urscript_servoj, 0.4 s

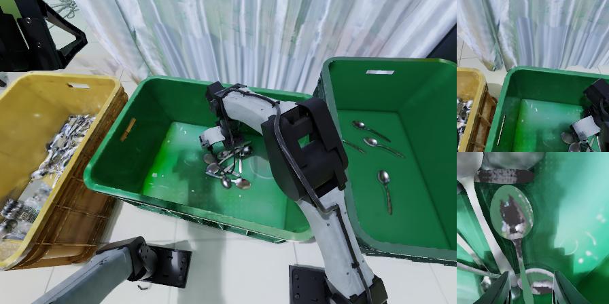R joints 37 142 112 -54 0 -82, 397 67 75, 9 6 -99, 87 49 11, 32. L joints 19 67 102 -69 14 10, 275 283 521, 84 3 -54, 3 -100 0, 98. Camera 56 -3 653, 46 11 -88, 12 -99 -6
servoj([0.6451, 2.4701, 1.9595, -0.9507, -0.0001, -1.4391]) # right
rq_move(172) # right
servoj([0.3355, 1.1648, 1.7832, -1.2092, 0.2492, 0.1710]) # left
rq_move(0) # left

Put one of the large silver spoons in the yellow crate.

servoj([0.6464, 2.4578, 1.9314, -0.9107, 0.0013, -1.5239]) # right
rq_move(191) # right
